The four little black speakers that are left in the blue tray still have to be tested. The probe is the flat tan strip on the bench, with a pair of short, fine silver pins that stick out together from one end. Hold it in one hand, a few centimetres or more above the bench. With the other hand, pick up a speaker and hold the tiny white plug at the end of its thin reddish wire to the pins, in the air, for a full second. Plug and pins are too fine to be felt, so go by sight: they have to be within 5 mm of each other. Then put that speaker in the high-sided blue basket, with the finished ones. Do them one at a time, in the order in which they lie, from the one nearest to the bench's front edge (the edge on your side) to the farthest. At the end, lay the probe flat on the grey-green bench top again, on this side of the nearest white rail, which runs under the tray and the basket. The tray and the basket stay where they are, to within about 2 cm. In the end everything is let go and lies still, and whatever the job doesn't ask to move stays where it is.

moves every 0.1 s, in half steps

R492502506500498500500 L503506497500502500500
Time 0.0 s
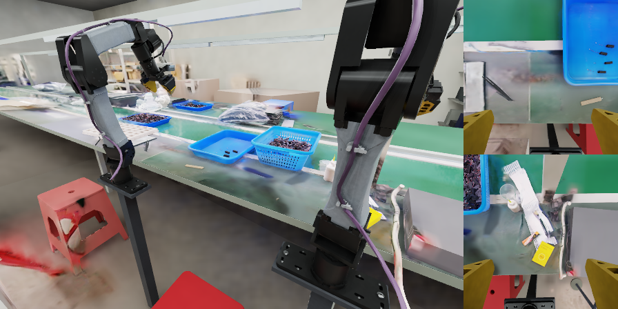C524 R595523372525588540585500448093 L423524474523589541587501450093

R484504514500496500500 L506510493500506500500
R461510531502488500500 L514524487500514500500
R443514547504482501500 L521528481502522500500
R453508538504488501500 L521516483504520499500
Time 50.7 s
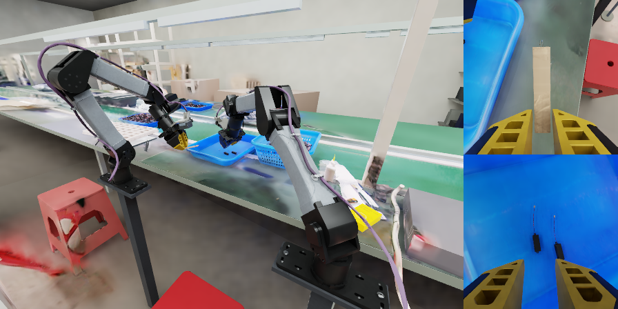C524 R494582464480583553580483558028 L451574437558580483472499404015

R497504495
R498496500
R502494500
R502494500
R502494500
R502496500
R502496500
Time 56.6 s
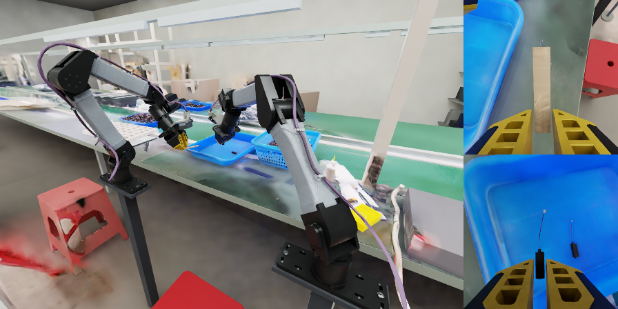C524 R487575456473581551576486563008 L451574437558580483472499404015

R490446435506496516500
R488442433508494518500
R491448423506494518500
R492450417504492517500
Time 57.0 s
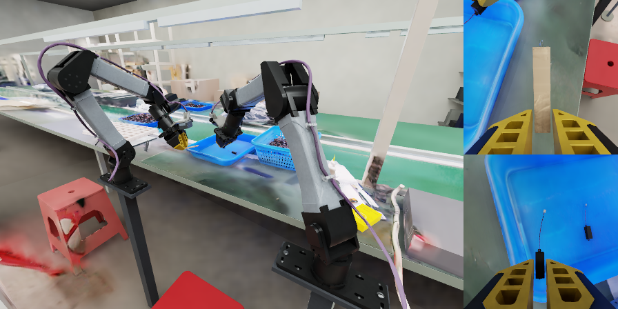C524 R488574445468581548574490566008 L451574437558580483472499404015

R491454415504492517500
R492460409501490519500
R486464410502492517500
R480466416502492517500
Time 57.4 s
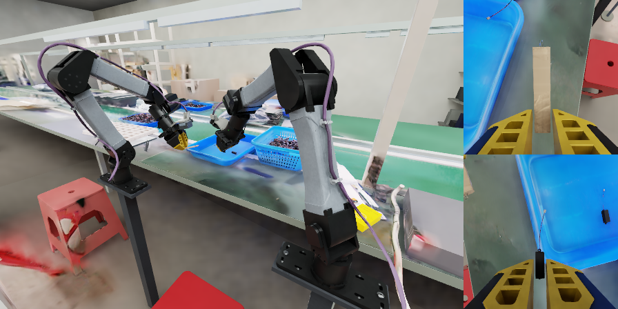C524 R489573432462581544572495570008 L451574437558580483472499404015

R478466426504494516500
R481468446505496514500
R477470461505498514500
R473472470503500511500
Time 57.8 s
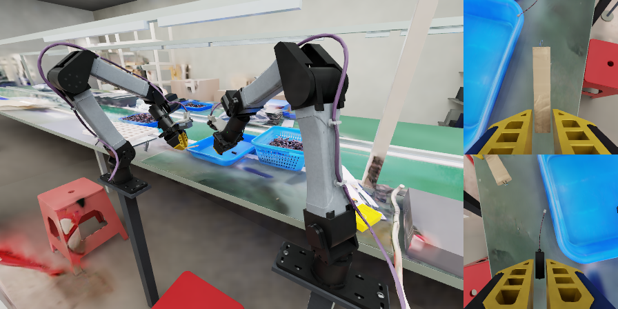C524 R486572425458580543570498572008 L451574437558580483472499404015

R471474470503500511500
R473474470502500509500
R480476474502500509500
R489474479502502507500
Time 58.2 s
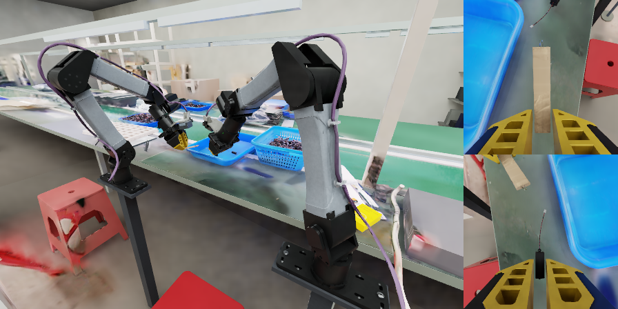C524 R482573422456580542568499573008 L451574437558580483472499404015

R488474482504502507500
R483474485504502507500
R479474486504502507500
R485474488505504505500
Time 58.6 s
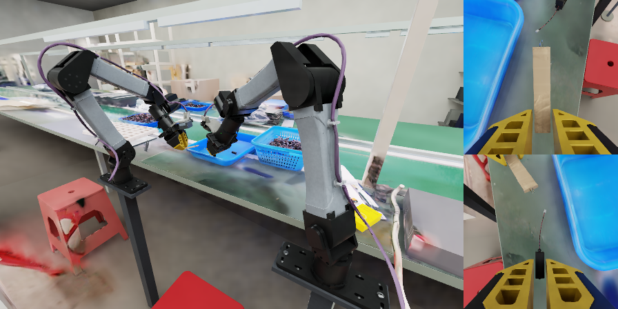C524 R480573421456580541568500573008 L451574437558580483472499404015

R490474491505504505500
R495474495505504505500
R499474498505504505500
R499474498505504503500
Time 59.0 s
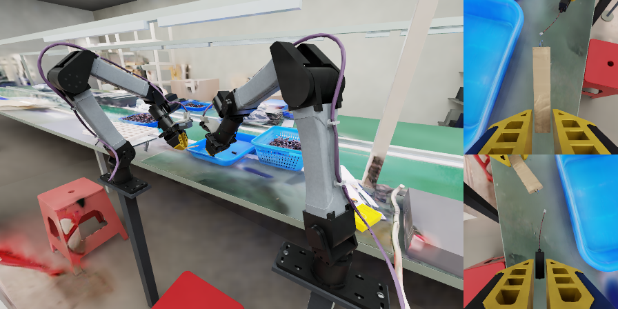C524 R479573421455580541568501573008 L451574437558580483472499404015

R499474498505504503500
R499476498505504503500
R499476498505502503500
R500482498
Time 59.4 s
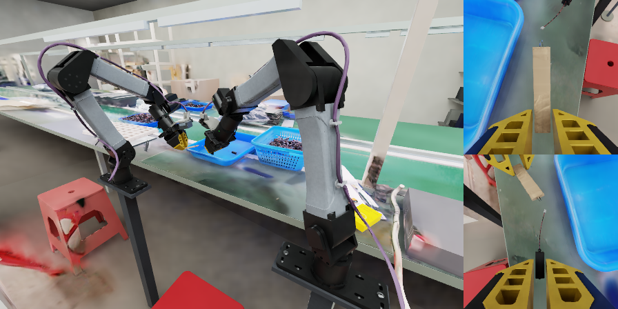C524 R479569421454578543569501573008 L451574437558580483472499404015

R502496499
R503508497
R503514497
R503512497
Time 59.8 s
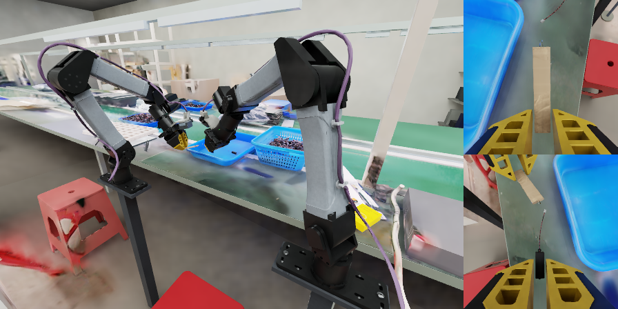C524 R479568421453577543569501573008 L451574437558580483472499404015

R502510499
R500508498
R500508498
R500506500
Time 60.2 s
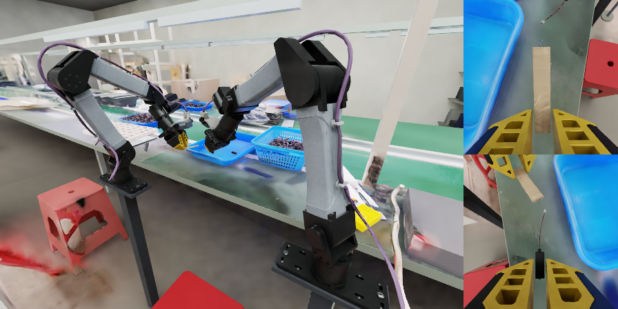C524 R479569420454577543569501573008 L451574437558580483472499404015

R500504500
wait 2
R495506503
R488508505
R483508508
R481510512
R480510515
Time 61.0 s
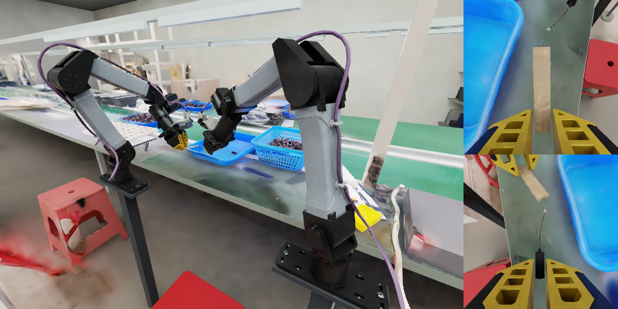C524 R478570420454578542568501573008 L451574437558580483472499404015

R482504520
R484496521
R489492518
R490492516
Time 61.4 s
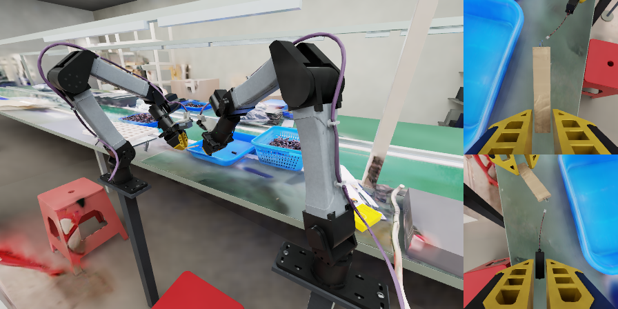C524 R477571420454579542568501573008 L451574437558580483472499404015

R490494516
R490494516
R493496513
R496498507
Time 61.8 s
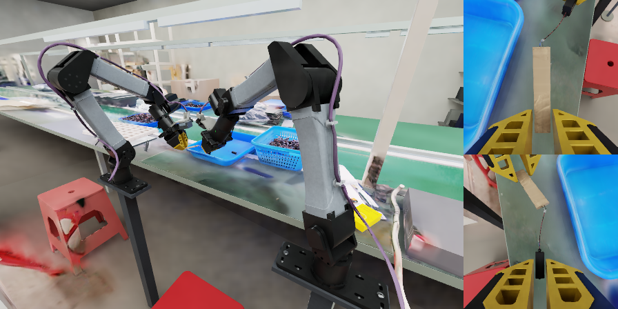C524 R476570422454578543569501573008 L451574437558580483472499404015

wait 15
R507494498
R514486493
R537468491
R561448489500502500500
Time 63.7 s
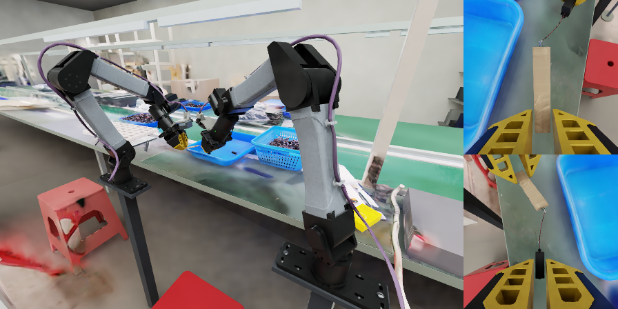C524 R476570422454578543569501572008 L451574437558580483472499404015

R583438492500510500500
R599428501500518500500
R601436501498520500500
R574460494497514497500
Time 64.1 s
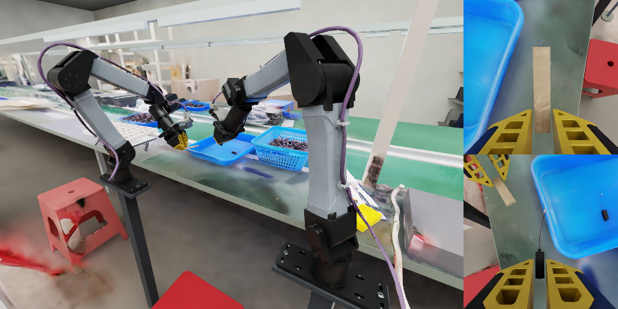C524 R488562425458578548575500566008 L451574437558580483472499404015

R572468500495516497500
R576464509497522497500
R594454520499528498500
R579458514500524500500
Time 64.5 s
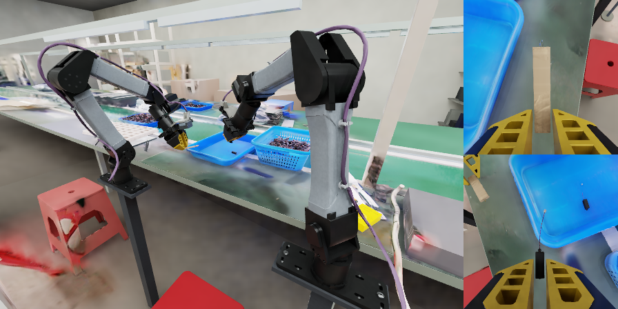C524 R498560428464579549581501558008 L451574437558580483472499404015

R579460514498526500500
R579462514498528500500
R591458523498534500500
R602464530497538497500
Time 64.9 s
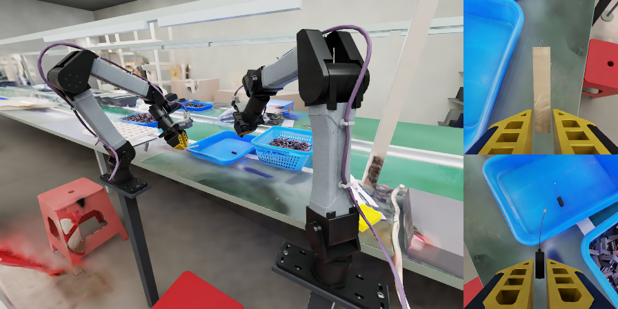C524 R508556433471579554589500547008 L451574437558580483472499404015

R604474529495540497500
R596486527492538498500
R594504526488538497500
R596512527484538498500
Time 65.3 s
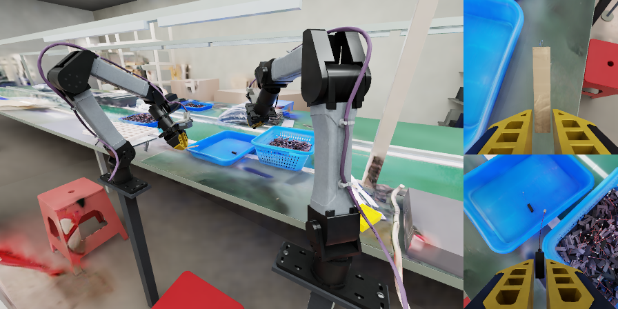C524 R521551441482578560596500530008 L451574437558580483472499404015

R594510526484538498500
R596510527486538498500
R597514525488538499500
R597518525486540498500
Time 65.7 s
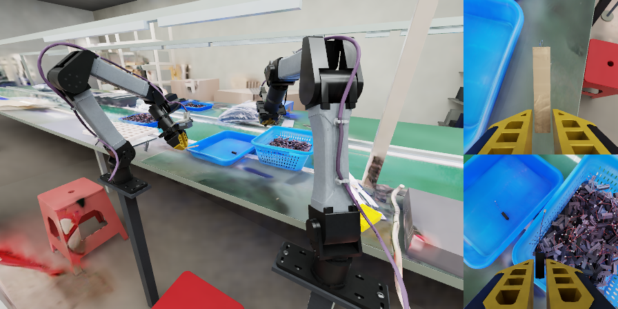C524 R534551448492580560599501512008 L451574437558580483472499404015

R573520513488530497500
R569530513488528497500
R570538516488528499500
R581544531488532499500
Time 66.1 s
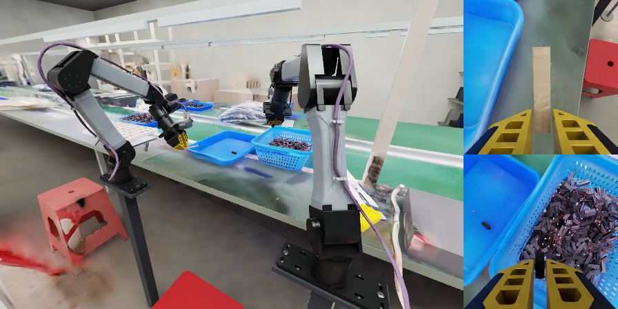C524 R542553454500581559600501499008 L451574437558580483472499404015

R571540520490528499500
R563552514488526499500
R552560513490524499500
R553570526492524500500
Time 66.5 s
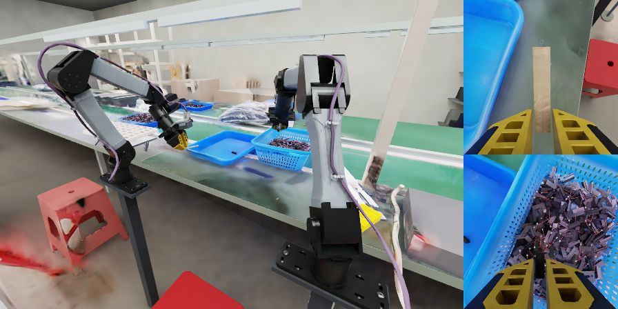C524 R549561458506583556599501488008 L451574437558580483472499404015

R549560519492520498500
R546562522496516499500
R539558526502510499500
R534550527504506499500
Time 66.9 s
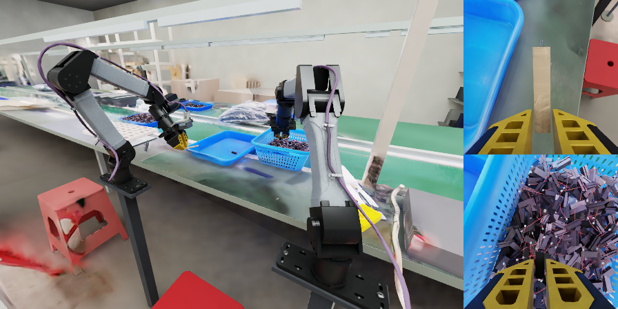C524 R553571462509584553598500483008 L451574437558580483472499404015

R531554524502506499500
R527560515
R522554510
R521550505
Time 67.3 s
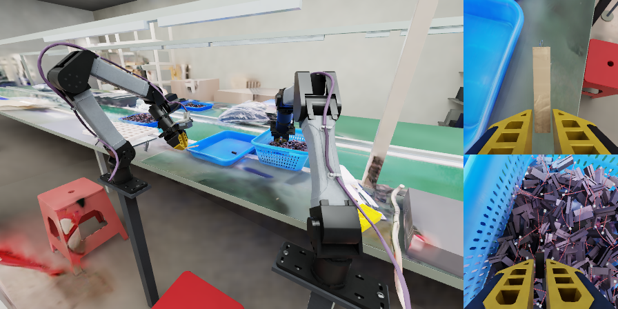C524 R554576466509583555598501482008 L451574437558580483472499404015

R521540499
R522534493496504499500
R521530489494504499516
R522530487492504498516
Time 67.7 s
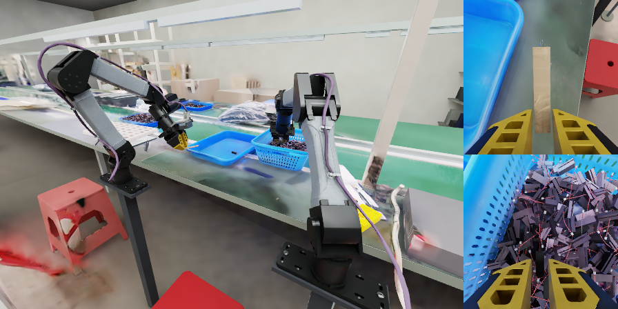C524 R554577467509582556598501482018 L451574437558580483472499404015

R522516487494504499511
R522502487499504498500
R519474488502504499500
R515444489509502498500
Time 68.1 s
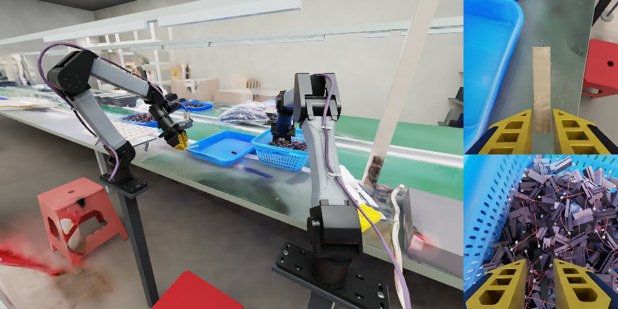C524 R555578467510582556598501481023 L451574437558580483472499404015

R504412483509494496500
R494382474506486493500
R467358461504472491500
R440346452501460488500
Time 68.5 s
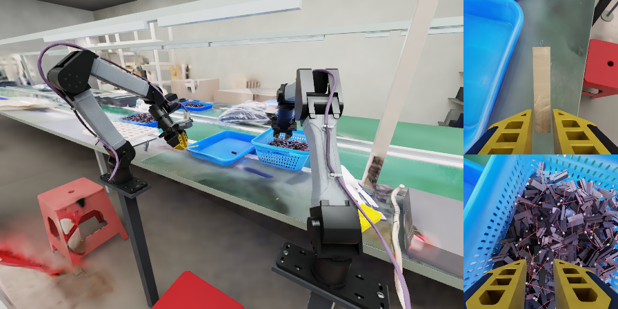C524 R555569465510582557599498486023 L451574437558580483472499404015

R449376458500466492500
R427406463498464491500
R414436466494462492500
R413452468492462492500
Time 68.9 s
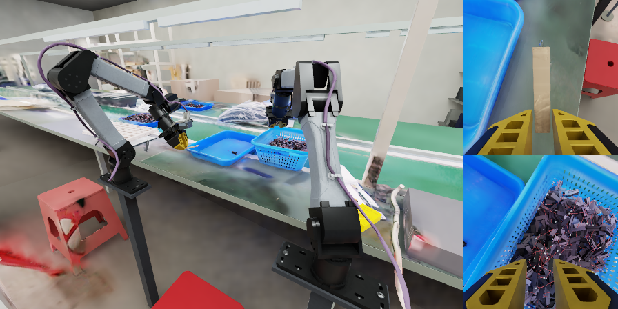C524 R546557463505581559600493500024 L451574437558580483472499404015

R405456476494460492500
R403474483494458490500
R409494485492460490500
R408520489488460489506
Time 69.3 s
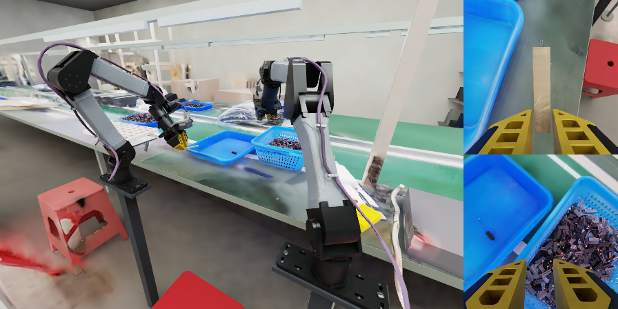C524 R532550463499579561598489517025 L451574437558580483472499404015

R405532490486460488506
R411528494486460488500
R413536494488460489500
R417544493490460489500
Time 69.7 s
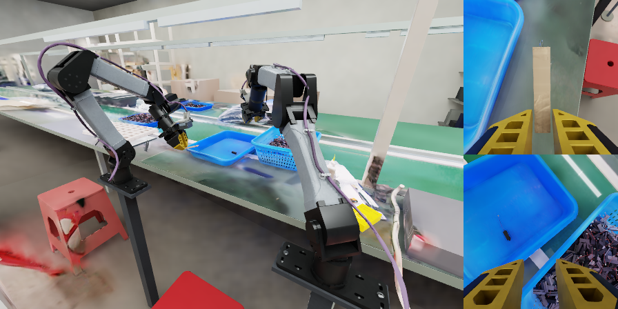C524 R519554466493581559593484533029 L451574437558580483472499404015

R421556492489460487500
R428568498491460487500
R435572502494462490500
R447572499494466490500
